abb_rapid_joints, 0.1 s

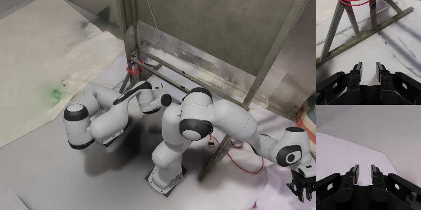R joints -96 -3 29 -126 -54 140 60, 171 -844 334, -32 -60 -73, -76 62 -18, 24. L joints 13 -65 -81 -165 -24 121 -126, 263 130 188, 32 64 -70, 83 -55 -12, 27. Camera -428 -495 1383, 45 36 -82, 63 -78 0
T_ROB_R: MoveAbsJ [-95.9,-3.0,29.1,-126.0,-53.6,140.0,59.6], vmax, fine, tool0;
T_ROB_R: g_MoveTo 24.0;
T_ROB_L: MoveAbsJ [13.2,-64.9,-81.4,-164.6,-24.3,121.2,-125.7], vmax, fine, tool0;
T_ROB_L: g_MoveTo 27.1;

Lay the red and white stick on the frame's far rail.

T_ROB_R: MoveAbsJ [-95.9,-3.1,29.2,-126.1,-53.6,140.0,59.8], vmax, fine, tool0;
T_ROB_L: MoveAbsJ [13.1,-65.4,-81.5,-164.5,-24.5,121.1,-125.7], vmax, fine, tool0;
T_ROB_L: g_MoveTo 27.0;
